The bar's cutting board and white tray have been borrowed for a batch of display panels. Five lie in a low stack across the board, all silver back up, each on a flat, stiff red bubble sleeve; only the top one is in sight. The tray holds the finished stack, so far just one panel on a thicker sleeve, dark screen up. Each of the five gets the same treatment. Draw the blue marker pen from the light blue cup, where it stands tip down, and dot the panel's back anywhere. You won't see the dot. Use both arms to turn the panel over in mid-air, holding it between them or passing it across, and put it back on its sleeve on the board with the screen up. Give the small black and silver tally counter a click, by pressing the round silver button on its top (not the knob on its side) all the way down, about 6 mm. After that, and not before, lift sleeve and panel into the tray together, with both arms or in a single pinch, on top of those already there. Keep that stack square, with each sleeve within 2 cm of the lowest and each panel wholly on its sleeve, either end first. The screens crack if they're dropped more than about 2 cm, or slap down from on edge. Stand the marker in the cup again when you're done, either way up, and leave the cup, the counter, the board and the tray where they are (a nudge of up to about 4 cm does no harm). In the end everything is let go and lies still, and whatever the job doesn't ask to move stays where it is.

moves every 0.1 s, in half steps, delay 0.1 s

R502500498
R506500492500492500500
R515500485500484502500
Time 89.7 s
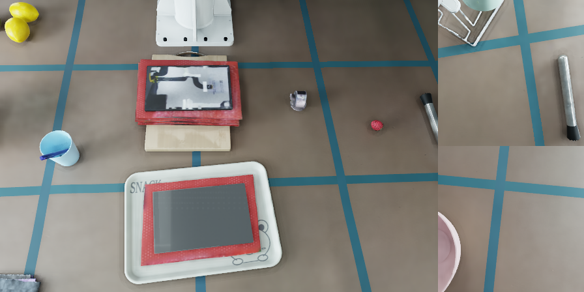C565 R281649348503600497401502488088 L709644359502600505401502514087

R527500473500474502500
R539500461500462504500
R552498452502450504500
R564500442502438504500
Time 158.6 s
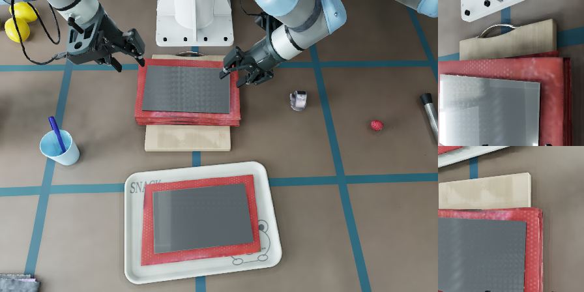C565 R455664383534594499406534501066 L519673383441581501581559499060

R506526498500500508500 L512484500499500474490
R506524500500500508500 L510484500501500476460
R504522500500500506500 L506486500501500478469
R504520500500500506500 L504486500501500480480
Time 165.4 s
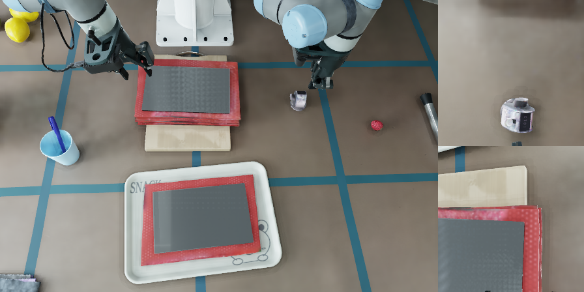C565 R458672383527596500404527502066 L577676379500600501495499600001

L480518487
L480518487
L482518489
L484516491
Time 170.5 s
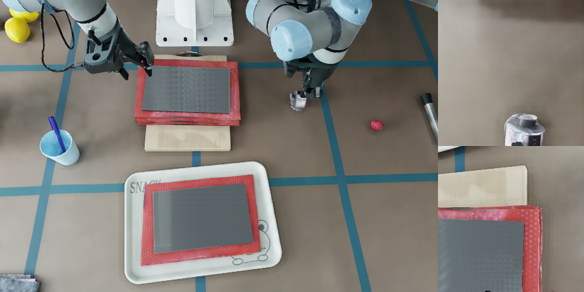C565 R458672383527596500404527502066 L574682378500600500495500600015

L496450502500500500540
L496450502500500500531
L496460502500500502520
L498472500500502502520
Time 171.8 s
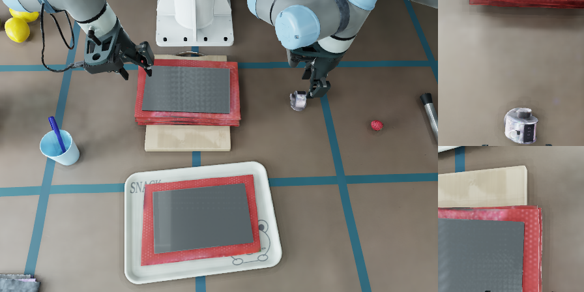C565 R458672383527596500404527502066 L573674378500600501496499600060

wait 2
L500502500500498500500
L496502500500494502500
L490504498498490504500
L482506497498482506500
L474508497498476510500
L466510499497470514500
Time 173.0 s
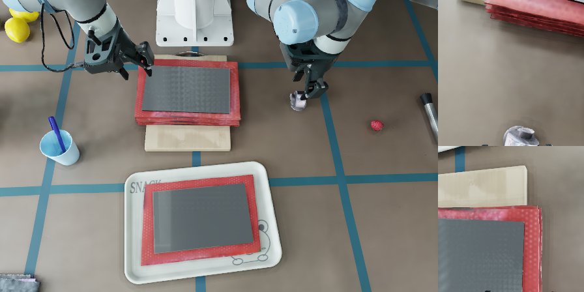C565 R458672383527596500404527502066 L566676377491600498475499597060

L434512502507442528500
L428510503509438530500
L424508503511436532500
L422506505515434533500
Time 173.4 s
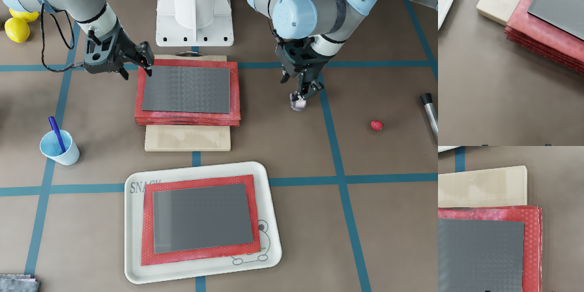C565 R458672383527596500404527502066 L558677377479598497452493587060

L420502507519434535500
L418500509523434535500
L418498511525434535500
L417494513529436535500
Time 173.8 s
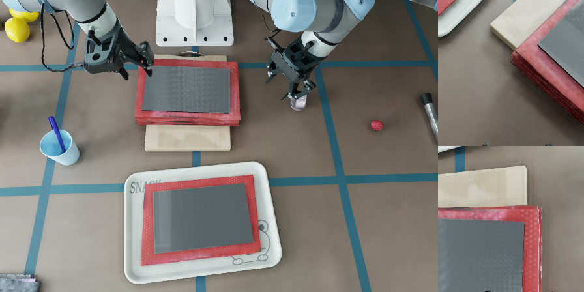C565 R458672383527596500404527502066 L548677377466594496432478570060

L417492513531438535500
L419490515533440533500
L423488517535442533500
L427486517535446531500
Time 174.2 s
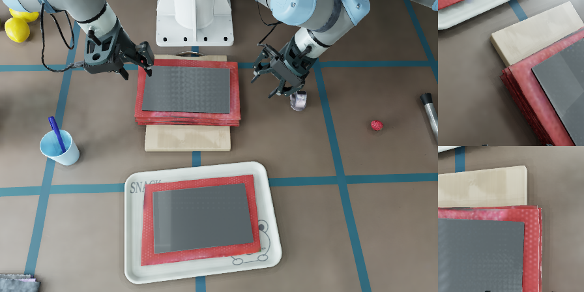C565 R458672383527596500404527502066 L538676378453588497421460547060

L431484517535450529500
L435482518535454525500
L441482518533460523500
L447484518531464521500
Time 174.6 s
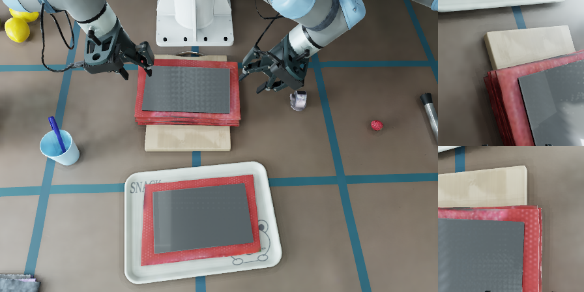C565 R458672383527596500404527502066 L530674380444583499419445523060

L455486516527470519500
L463488515523474515500
L471490513520480513500
L480494509514486509500
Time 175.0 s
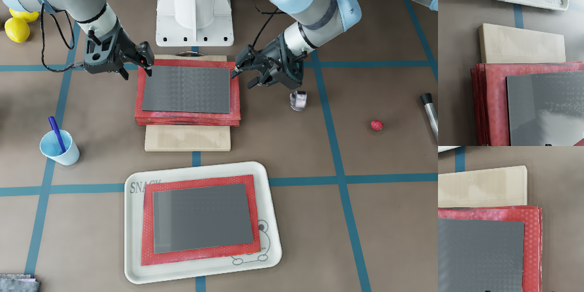C565 R458672383527596500404527502066 L525672381438578500422438506060

L488496508510492506500
L494498506506496502500
L496500504
L500502504
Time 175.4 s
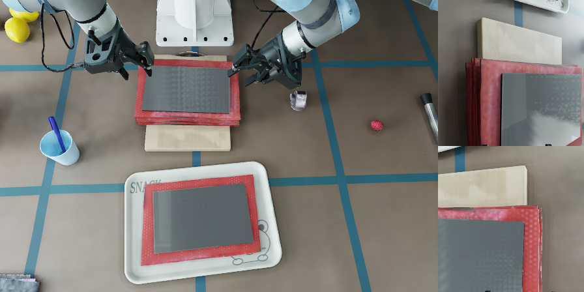C565 R458672383527596500404527502066 L523671382436577501423436501060

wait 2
R504512500 L500510502
R506522500 L500516502
R506522500 L500516500
R508526502 L498518500
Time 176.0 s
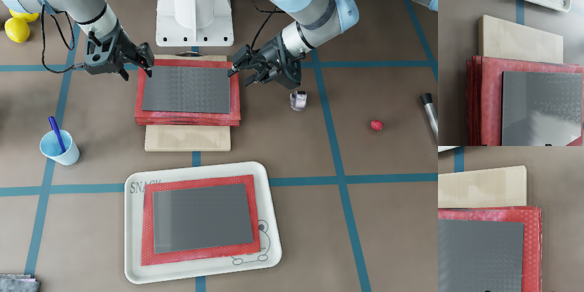C565 R458673382527596499404527502066 L523672383436577501423436501060

R508528502 L500520498
R508528500 L500520498
R508528500 L500522498
R508528500 L502522498
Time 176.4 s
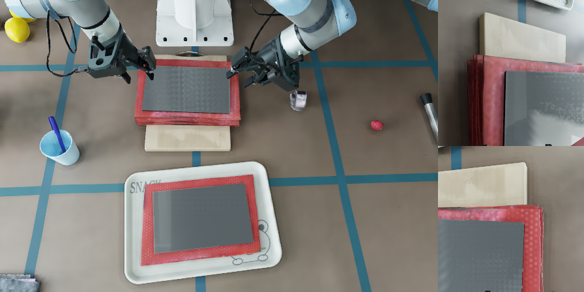C565 R458677382527596499404527502066 L523674383436577501423436501060

R508526502 L502520498
R506524502 L502518498
R506522502 L502518498
R504520502 L502518498
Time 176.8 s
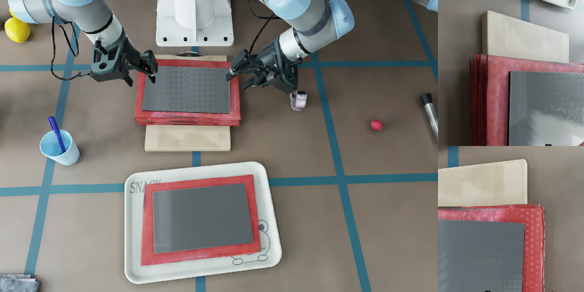C565 R459680382527596499404527502066 L522676382436577501423436501060

R504518502 L502518498
R502514502 L502516498
R504514502 L502514498
R504512502 L502514498
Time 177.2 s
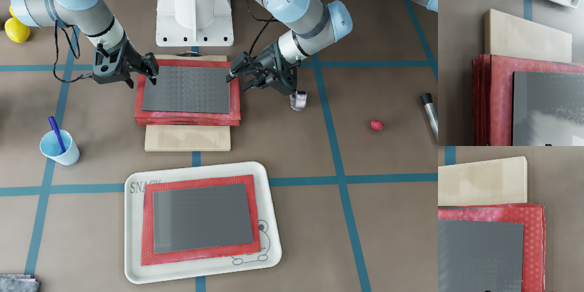C565 R459682382527596499404527502066 L522678382436577501423436501060

R504512502 L500514500
R504508500 L502512500
R506506500 L500508500
R506504500 L498506498
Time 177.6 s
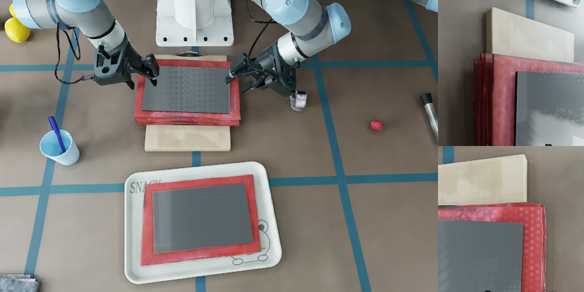C565 R459683382527596499404527502066 L522679383436577501423436501060

R506502502 L498504498
R506502502 L496502498
R508500502 L494500498
R508500502 L492500498
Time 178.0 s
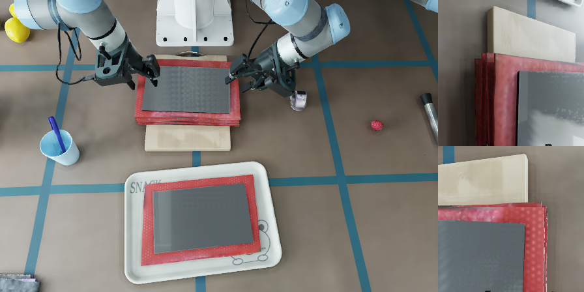C565 R460683382527596499404527502066 L522680383436577501423436501060

R508500502 L492500498
R508500502 L492500498
R508502500 L492500498
R508502500 L492500498
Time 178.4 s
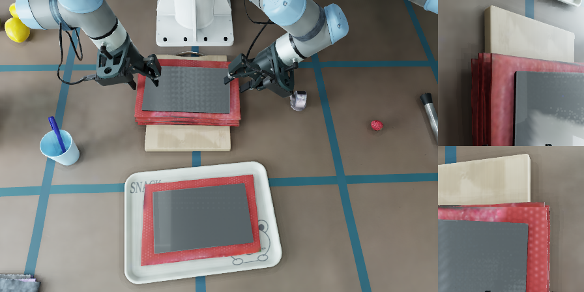C565 R461683382527596499404527502066 L521680383436577501423436501060

R508502500 L494500500
R508502502 L494500500
R508500502 L494500500
R506500502 L494500498
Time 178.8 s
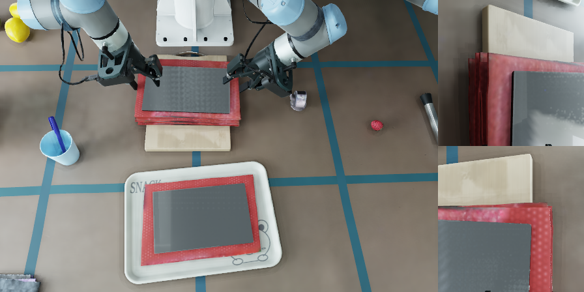C565 R462683382527596499404527502066 L520680383436577501423436501060

R504500502 L494500498
L496500498
hold
hold
hold
R504500502
R504500500 L496500500
R504500500
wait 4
L498498500
R504498500 L496498500
R504498500 L496498500
R504498500
R504498500
R504498500
R504498500
R504498500
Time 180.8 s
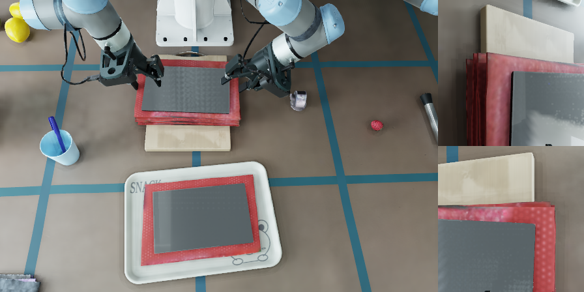C565 R462683383526597500403526502066 L519680382436577501423436501061

R504498500
R504498500
R504498500
R504498500
R504498500
R504498500
R504498500
R504496500 L498496500
R504492500 L498494500
R504480500 L498482500
R504470500 L498470500
R504470500 L498472500
R504474498 L498476500
R502482496 L498484500
R502486496 L498488500
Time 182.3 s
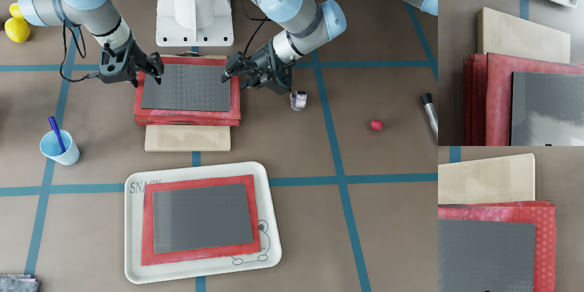C565 R462681383526597500403526502066 L519677382436577501423436501061

R502490496 L498492500
R502492496 L498494500
R502492496 L498494500
R502494496 L498494500
R502494496 L498496500
R502494496 L498496500
R502494496 L498496500
R502494496 L498496500
R502494496 L498496500
R502494496 L498496500
R502494496 L498496500
R505488486 L498490490
R507484476 L499486480
R507484466 L499484470
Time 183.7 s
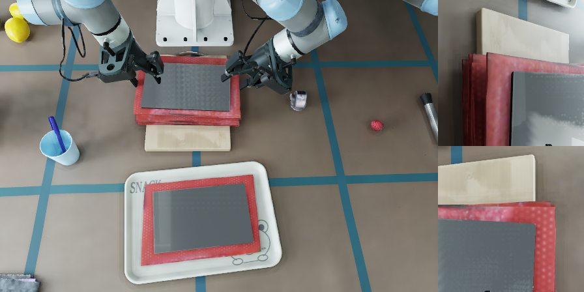C565 R462680382526597500403526502066 L519676382436577501423436501061

R510484458 L501488462
R510488452500498500500 L502490460
R510490450 L502492456500498502500
R508492448 L502494456
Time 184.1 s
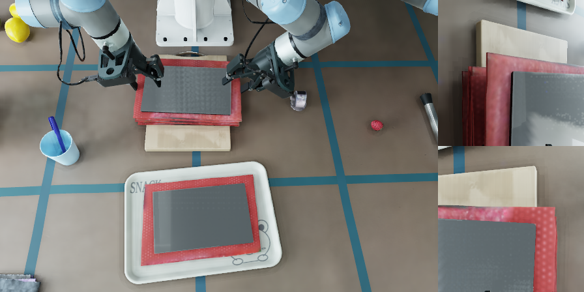C565 R463679378526597500403526502066 L520675377436577501423436500061

R508494448 L502496456
R508494448498496498500 L502496456
R510494448 L502496456
R510494448 L502496454
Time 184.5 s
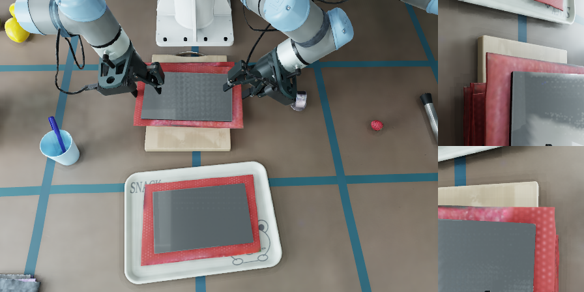C565 R464679372525597500403525501066 L520675372436577500423436500061

R510494448 L504496454
R510492448 L504496454500498502500
R510492446 L504496454
R510492446500496498500 L504496454
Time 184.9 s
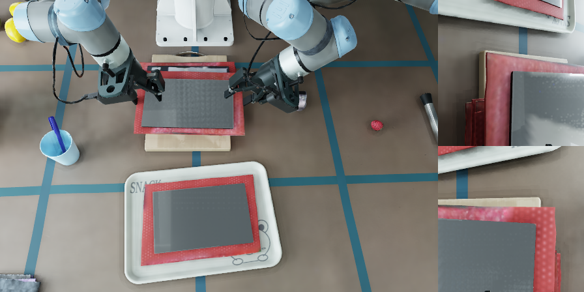C565 R464679366525597500403525500066 L521675367436577500423436499061

R510494446 L504496456
R510494448 L502496456
R510494448 L502496456500498500500
R510494448 L502496454
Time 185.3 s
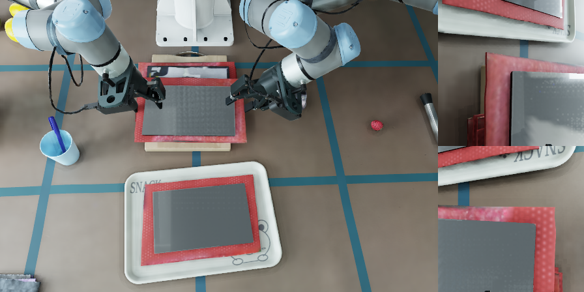C565 R465679360525597501403525499066 L522675362436577499423436499061

R510492448 L502496454
R510492448498496498500 L504496454
R510492448 L504496454500498502500
R510492448 L504498454
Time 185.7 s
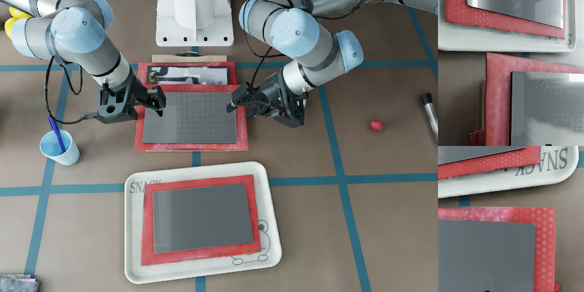C565 R466679355525597501403525498066 L523675356436577499423436498061

R510492448 L504498456
R510494458 L501498466
R509494460 L501496468
R509494464 L501496470
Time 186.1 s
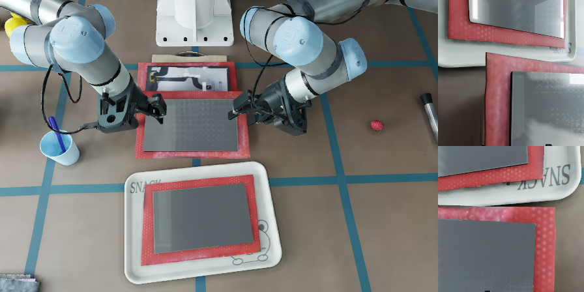C565 R466679349525597501403525498066 L523675351436577498423436497061

R509492466 L501496472500498500500
R507492466 L501496472
R507492468500498498500 L499496474
R507492470 L499496474
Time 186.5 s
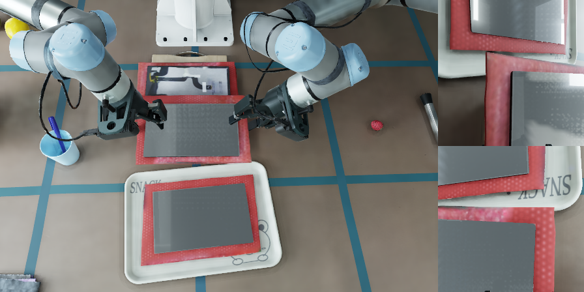C565 R467679346525597501403525498066 L524675348436577498423436497061

R507492472 L499496476
R507492474 L499496478
R507494476 L499496480
R507494478498496498500 L499496482
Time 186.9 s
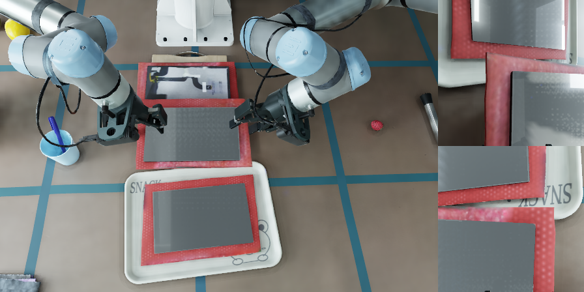C565 R467679343525597502403525497066 L524675345436577497423436496061

R507494480 L499496484
R507492480 L499496486
R507492482 L499496486
R507492484 L498496488
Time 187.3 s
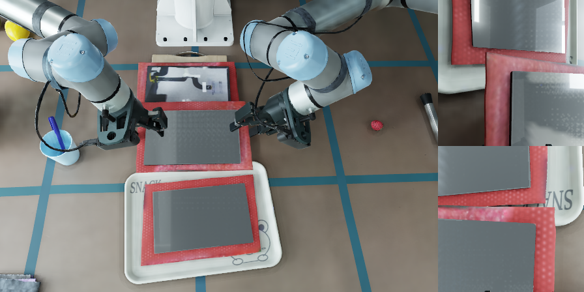C565 R467679341525597501403525496066 L524675344436577497423436496061

R507492486 L498496490
R507492486 L498496490
R506492488 L498496492
R506492488 L498496492
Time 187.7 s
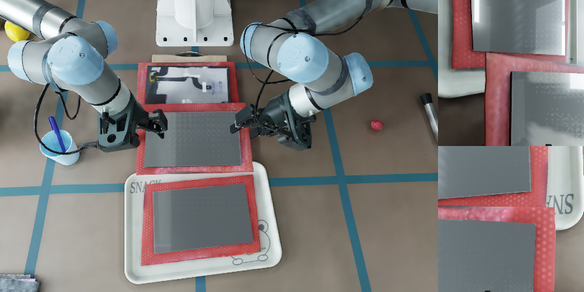C565 R467679340525597501403525496066 L524675342436577497423436496061

R506492488 L498496492
R506492488 L498496492
R506492488 L498496492
R506492488 L498496492500500502500
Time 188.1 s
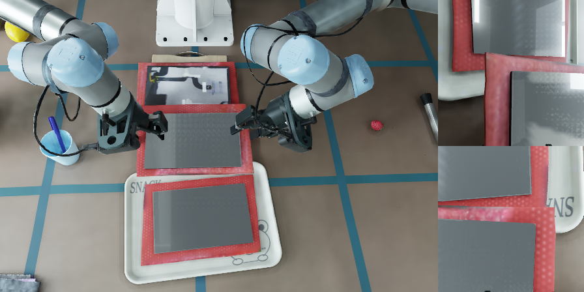C565 R467679339525597501403525496066 L524675342436577497423436496061

R506492488 L498496492
R506494488 L498496492
R506494488 L498496490
R504494488 L498496492
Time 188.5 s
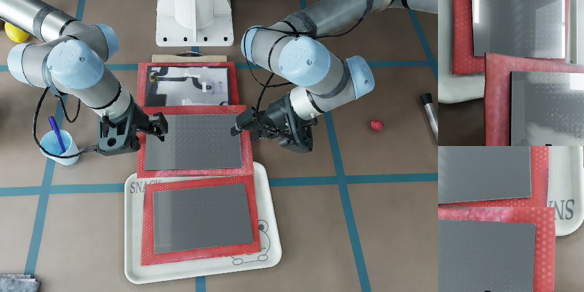C565 R468679338525597501403525496066 L525676341436577497423436496061

R504492490 L498496494
R504492494 L498496496
R504492494 L498496498
R504492496 L498496498
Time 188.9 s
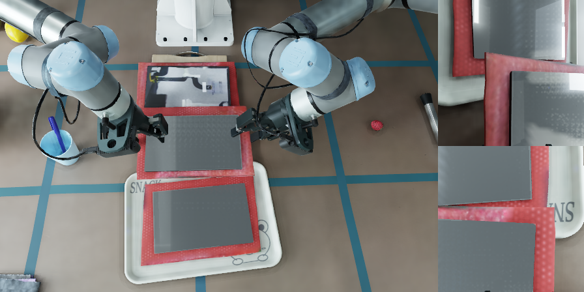C565 R468679337525597501403525496066 L525675340436577497423436496061

R504492496 L498496498
R504492496 L496496498
R504492496 L496496498
R504492496 L498496498
R504494496 L498496500
R504494496 L498496500
R504494496 L498496500
R504492496 L498496500
R504492496 L498496500
R507492486 L498496488
R507492474 L499496478500498500500
R507494462500498498500 L499496468
R508494456 L499496462
R508494452500496498500 L502496458
R508494450 L502498456
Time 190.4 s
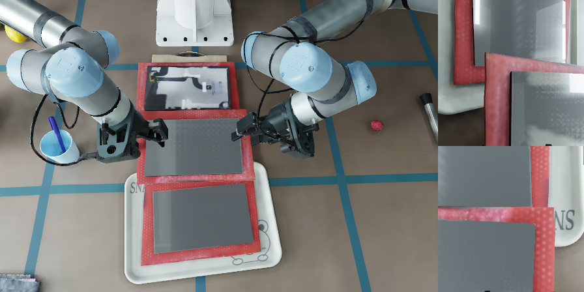C565 R468679333525597502403525496066 L525676336436577497423436495061

R508496450 L502498456500498502500
R508496448 L502500456
R508498448498496498500 L502502456
R508500448 L502502456
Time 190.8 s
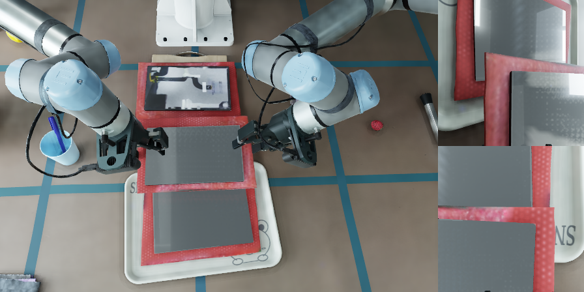C565 R468680327525597502403526495066 L525676331436577496424436495061

R508500450 L502504456
R510502450 L502504456500498500500
R510502450 L502506456
R510502450 L502506456
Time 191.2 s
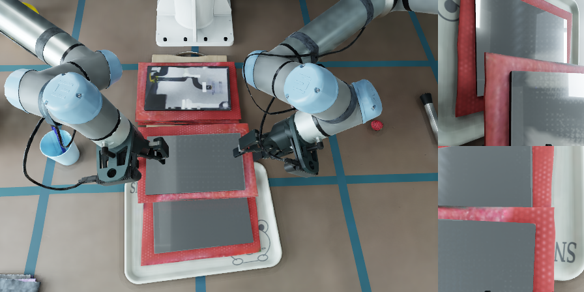C565 R469681321525597502404526494066 L526677326436577496424436494061

R508504450500496498500 L502506456
R508504450 L502508456
R508504450 L502508456500498500500
R508504450 L502508456
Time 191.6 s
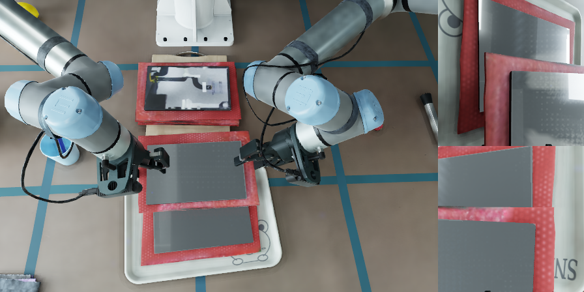C565 R469682316526597503404526493066 L526678321436577495423436494061

R508504450 L502508456
R508504450498496500500 L502508456
R508504450 L502508456
R508504450 L502508456500498502500
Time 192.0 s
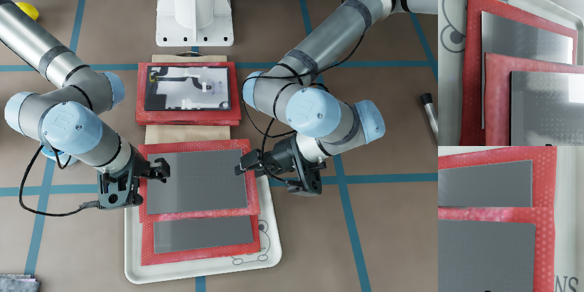C565 R470684310525597503404525492066 L527680316436577495423436493061

R508504450 L502506456
R508504450 L502506456
R508504450 L502506456
R508504450500496498500 L502506456
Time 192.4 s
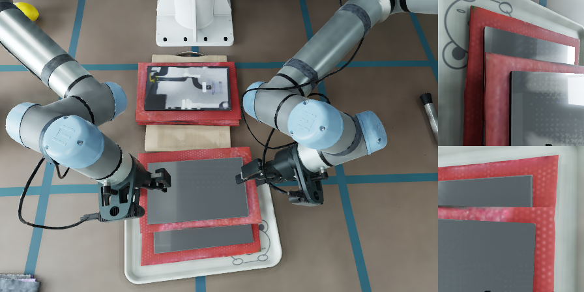C565 R470685305525597503404525492066 L527681310436577494424436492061

R508504450 L502508456500498500500
R508502450 L502508456
R510502450 L502508456
R510502450 L502508456
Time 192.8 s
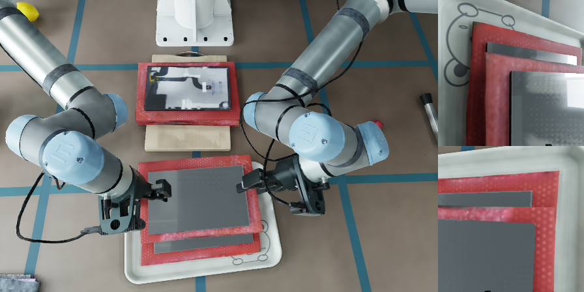C565 R471687299525597503404525491066 L528683305436577494424436492061

R510504450 L502506456
R510504450 L502506456498498500500
R510504450498496498500 L504508456
R510506450 L504510458
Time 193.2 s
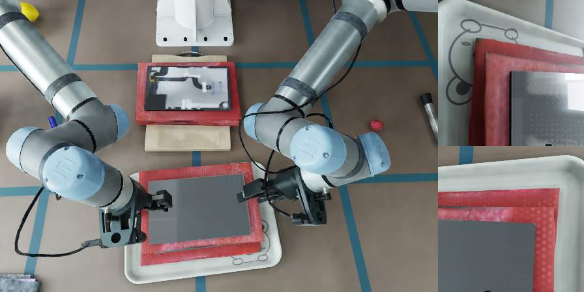C565 R471688294525597504404525491066 L528684300437577493424436491061

R509512460 L501516466
R507520470 L501524474
R507520480 L501524482
R506518488 L498522490
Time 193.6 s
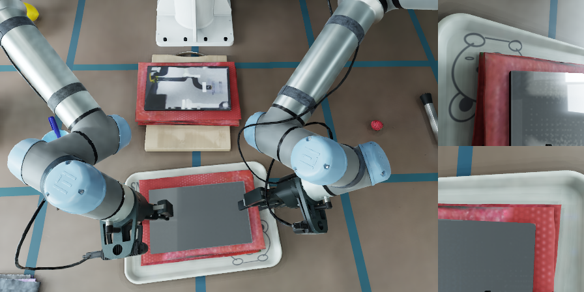C565 R472691290525597504404525490066 L529687297437577492424436491061

R504512494 L498516494
R504508496 L498510500
R500504498 L502506502
R496500498 L506502502
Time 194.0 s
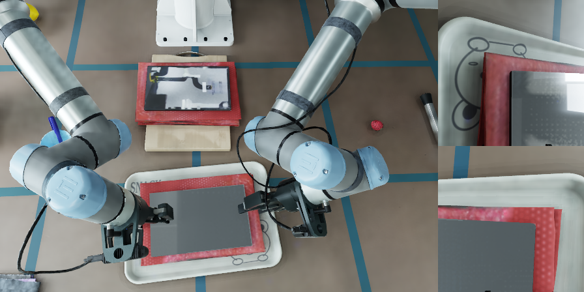C565 R472692289525597503404526489066 L529689296437577492424436491061

R492498498 L510502502
R488498498 L516502503
R486490497 L518494503
R484482497 L518486503
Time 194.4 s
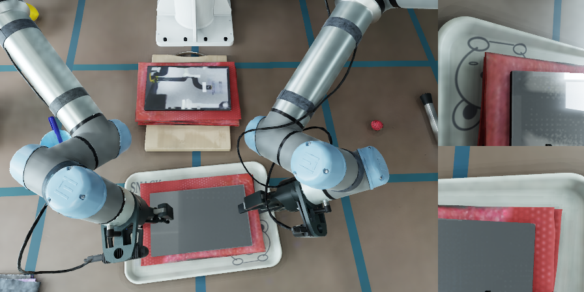C565 R472692289526597503404526489066 L529689296436577492424436492061

R482474495 L518476501
R482466493 L518470499
R484464495500500500475 L516466501
R486462497500500500475 L516466503
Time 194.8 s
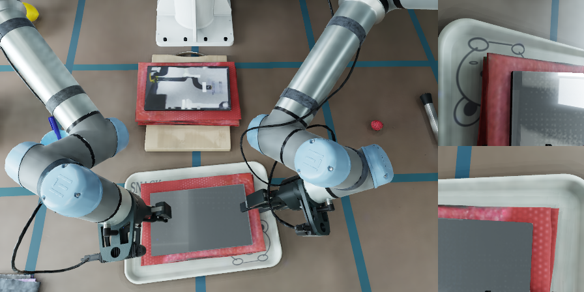C565 R471689289526597504404526489066 L530686296436577492424436492060

R486462499500500500475 L514464507
R488462504 L514466509
R488464506498502500487 L514466513
R488464508 L512466512
